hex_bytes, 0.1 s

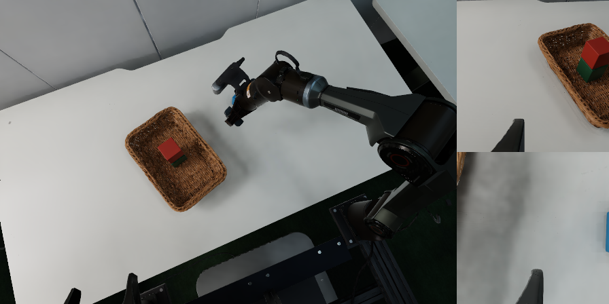R 31 639 293, -28 94 18, 63 4 78, 79. L -219 468 -132, -16 52 84, 97 -7 23, 98. Camera 768, 0 97 24, 100 0 0

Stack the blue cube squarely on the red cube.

7E985080A7FA8188032F0800800800800800800000
